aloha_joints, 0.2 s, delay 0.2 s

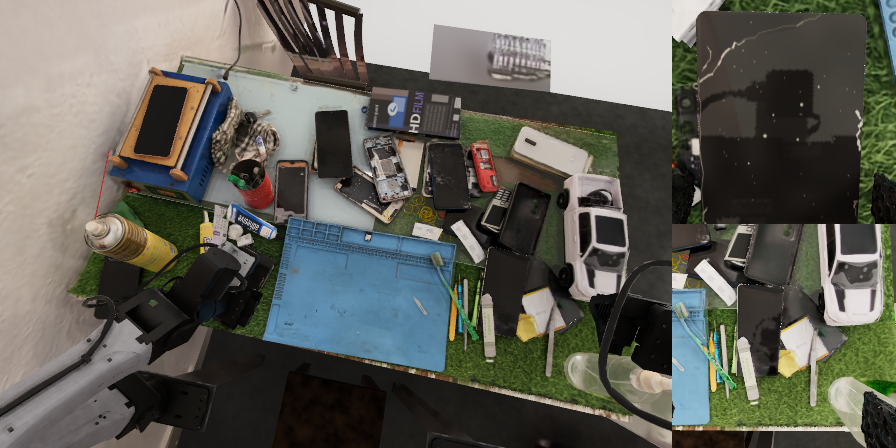R joints -14 77 99 -85 -6 -11, 273 -356 298, 45 0 -89, -3 -100 -1, 94. L joints -26 74 32 -28 -4 -9, 230 207 19, 33 -9 -94, -29 -96 -1, 87. Camera 183 -2 746, 28 5 -96, 19 -98 0
[-0.461, 1.286, 0.557, -0.487, -0.071, -0.157, 0.92, -0.245, 1.348, 1.721, -1.484, -0.103, -0.194, 1.00]

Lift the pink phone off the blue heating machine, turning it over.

[-0.443, 1.215, 0.796, -0.807, -0.070, -0.175, 1.00, -0.245, 1.348, 1.721, -1.484, -0.103, -0.194, 1.00]
